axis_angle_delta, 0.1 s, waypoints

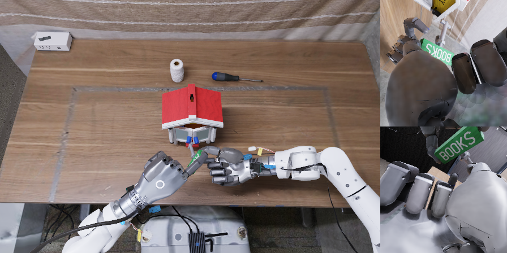R 389 3 252, 11 89 43, 29 -45 85, 22, tips -35 -149 232, -30 -176 231, -14 -149 134, 6 -152 126, 27 -156 120. L 359 19 282, 71 -45 -54, 36 -42 83, 70, tips -51 129 235, -53 210 234, -9 137 133, 10 139 129, 36 142 126. Camera 108 25 1037, 43 -1 -90, -1 -100 0

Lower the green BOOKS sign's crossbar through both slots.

right position: 0.0 -2.5 -1.0; rotation: -0.44 0.90 -0.08 0.7; gripper: 2.5; thumb: 0.0 -0.1 0.0; index: 0.0 0.1 0.0
left position: 0.5 0.5 4.0; rotation: -0.59 0.78 0.20 2.5; gripper: 2.6; thumb: 0.0 0.0 0.0; index: 0.0 0.0 0.0; middle: 0.0 0.0 0.0; little: 0.0 0.0 0.0
